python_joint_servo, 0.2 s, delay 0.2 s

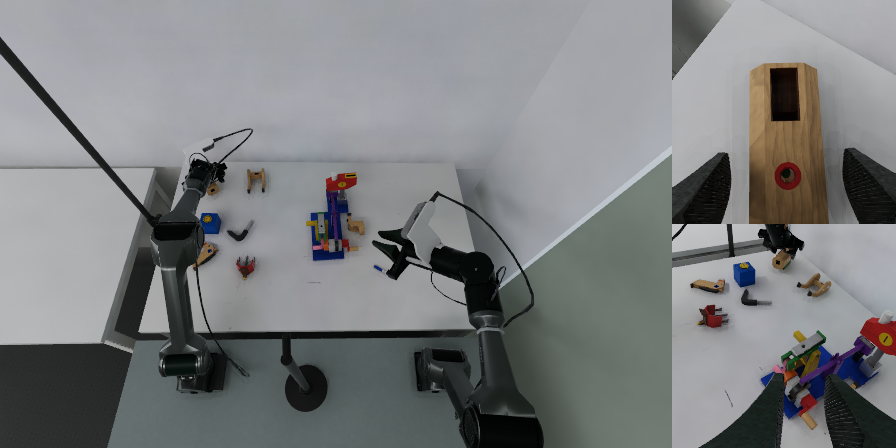R joints -4 57 -45 63 58 -89, 236 -147 288, 52 74 -43, 84 -53 10, 26. L joints 2 137 -112 23 39 -46, 585 387 50, 48 31 -82, 57 -82 2, 66. Camera -120 -36 980, 50 -1 -87, 0 -100 1
right.servo_j([-0.064, 0.986, -0.778, 1.106, 1.009, -1.552])
right.gripper.move(0.026)
left.servo_j([0.040, 2.393, -1.947, 0.396, 0.672, -0.796])
left.gripper.move(0.066)

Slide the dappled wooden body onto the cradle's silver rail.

left.servo_j([0.049, 2.453, -2.008, 0.399, 0.670, -0.781])
